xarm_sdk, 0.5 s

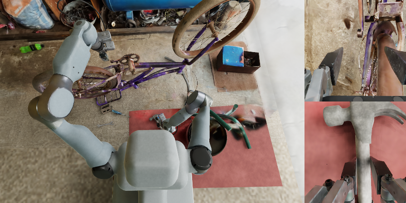R 299 -57 31, 21 24 -95, 51 -86 -10, 19. L 613 266 650, 26 -3 -97, -94 -25 -24, 59. Camera 40 -8 1507, 30 0 -95, -2 -100 -1
right.set_servo_cartesian([299.4, -56.7, 30.9, -173.8, -17.8, 28.7])
right.set_gripper_position(163)
left.set_servo_cartesian([612.8, 265.7, 650.4, -166.0, -5.6, -76.4])
left.set_gripper_position(497)

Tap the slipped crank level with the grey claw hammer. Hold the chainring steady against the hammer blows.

right.set_servo_cartesian([291.6, -53.2, 24.0, -172.9, -17.5, 28.7])
right.set_gripper_position(0)
left.set_servo_cartesian([612.8, 265.8, 650.3, -166.0, -5.6, -76.5])
left.set_gripper_position(507)
